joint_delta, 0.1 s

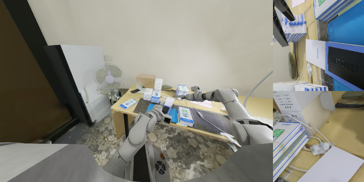R joints -54 -38 10 -66 16 -52 48, 470 -433 114, 76 37 -53, 22 -92 -32, 118. L joints 86 5 46 -120 94 11 -49, 262 -191 137, 76 -52 -39, -32 23 -92, 117. Base. Camera -242 27 565, 89 0 -46, 0 -100 0

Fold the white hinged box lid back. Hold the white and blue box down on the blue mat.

done
